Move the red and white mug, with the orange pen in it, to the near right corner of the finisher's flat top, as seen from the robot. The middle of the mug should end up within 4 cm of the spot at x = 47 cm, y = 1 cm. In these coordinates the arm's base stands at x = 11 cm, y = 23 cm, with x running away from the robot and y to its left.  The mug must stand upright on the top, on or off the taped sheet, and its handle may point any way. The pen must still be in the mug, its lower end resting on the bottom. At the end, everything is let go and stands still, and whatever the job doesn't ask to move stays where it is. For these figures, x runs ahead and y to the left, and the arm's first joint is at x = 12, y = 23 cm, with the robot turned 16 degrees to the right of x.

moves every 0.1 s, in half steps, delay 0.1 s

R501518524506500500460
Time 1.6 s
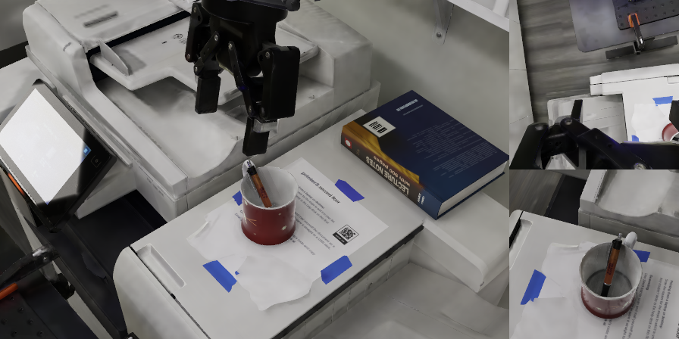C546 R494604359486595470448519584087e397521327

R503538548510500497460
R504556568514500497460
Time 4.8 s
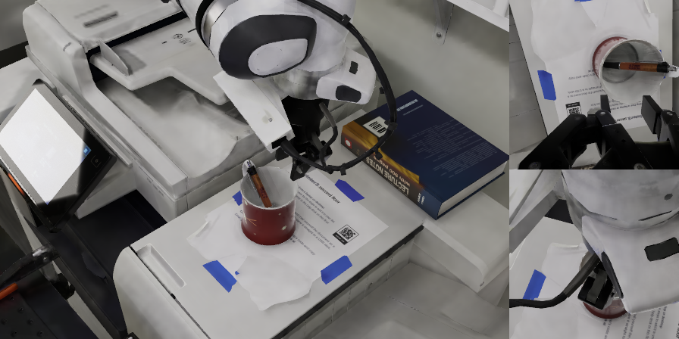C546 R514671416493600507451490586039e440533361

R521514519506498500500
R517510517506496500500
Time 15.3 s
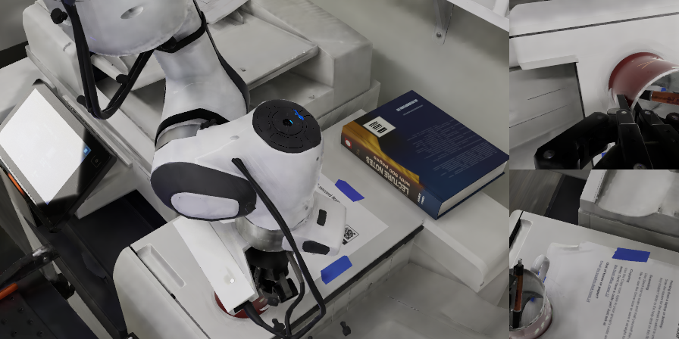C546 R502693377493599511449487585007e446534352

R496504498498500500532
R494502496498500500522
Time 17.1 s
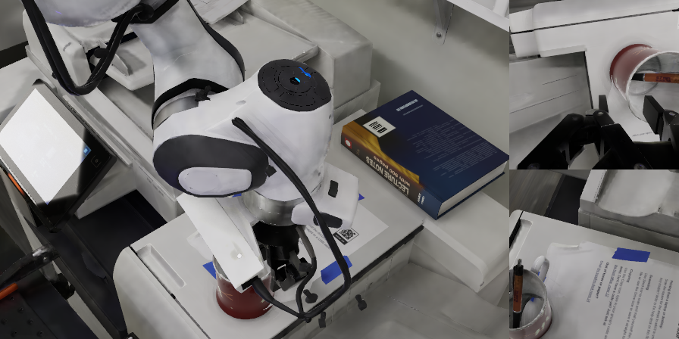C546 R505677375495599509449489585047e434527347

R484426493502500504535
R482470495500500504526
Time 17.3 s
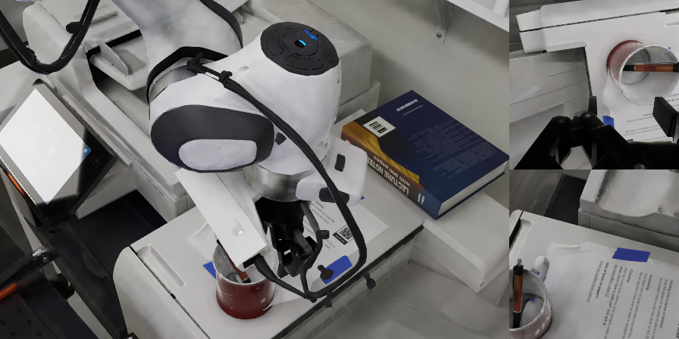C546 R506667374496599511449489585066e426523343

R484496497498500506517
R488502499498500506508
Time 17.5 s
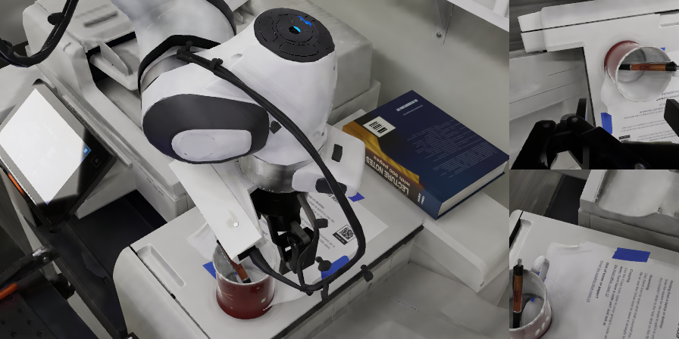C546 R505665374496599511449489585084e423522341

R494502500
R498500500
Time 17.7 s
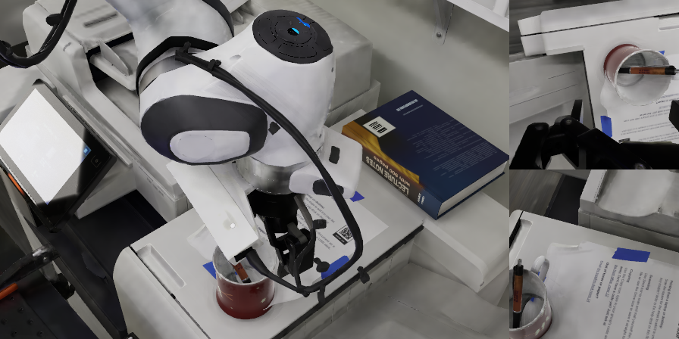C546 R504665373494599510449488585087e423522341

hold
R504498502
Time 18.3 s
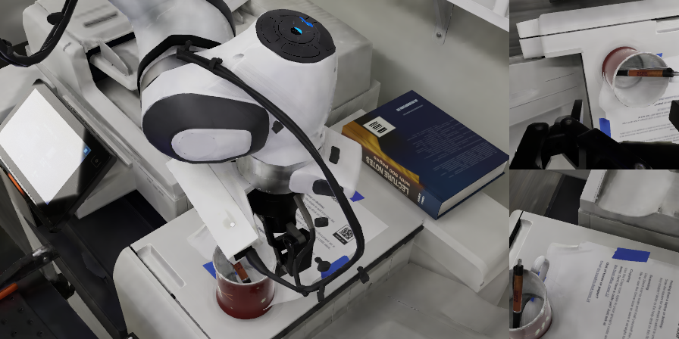C546 R503665373493599510449488585087e423522341

hold
hold
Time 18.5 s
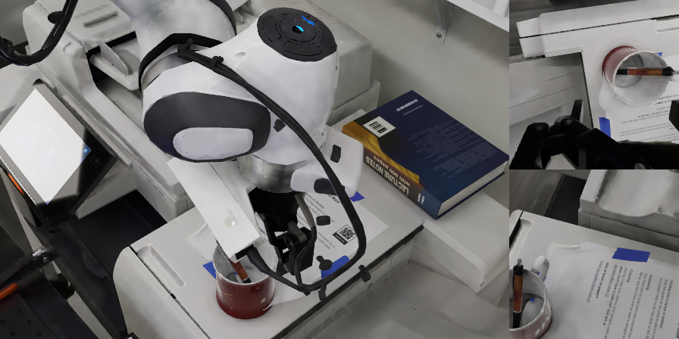C546 R504665374494599510449488585087e423522341

hold
hold
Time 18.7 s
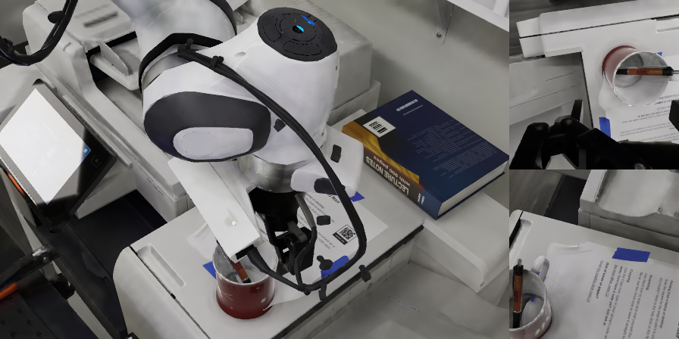C546 R504665374494599510449488585087e423522341

hold
hold
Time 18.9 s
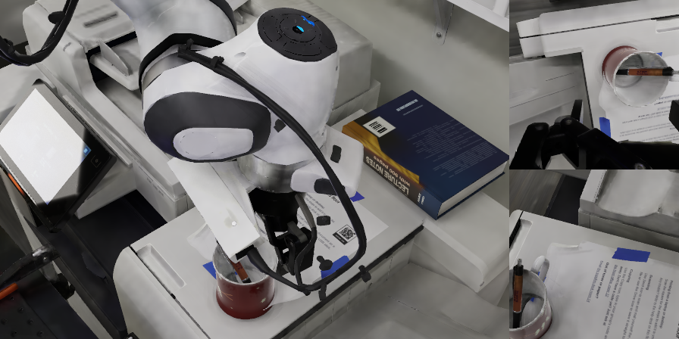C546 R503665373493599510449488585087e423522341

hold
hold
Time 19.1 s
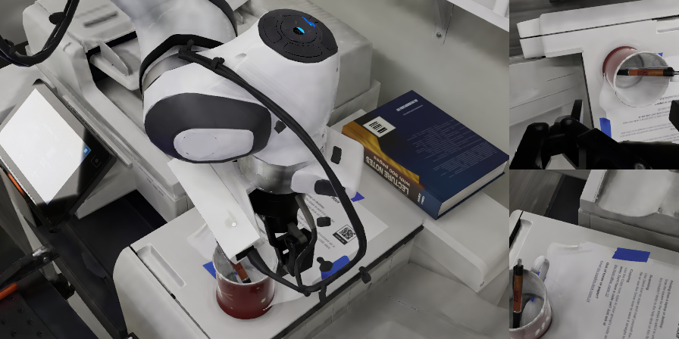C546 R504665373493599510450488585087e423522341

hold
hold
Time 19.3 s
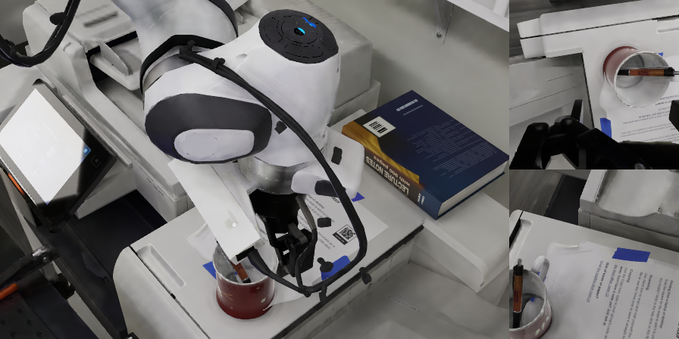C546 R504665373493599510450488585087e423522341

hold
hold
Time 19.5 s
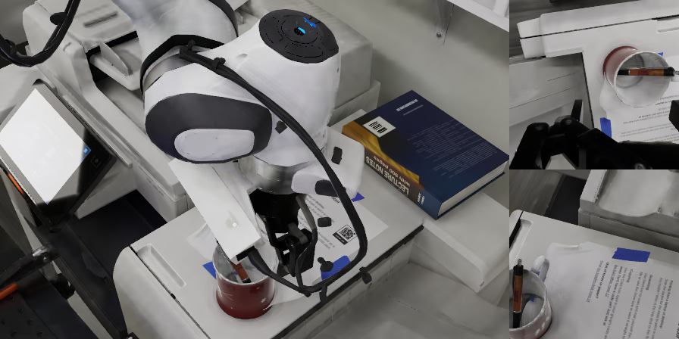C546 R504665373493599510450488585087e423522341

done
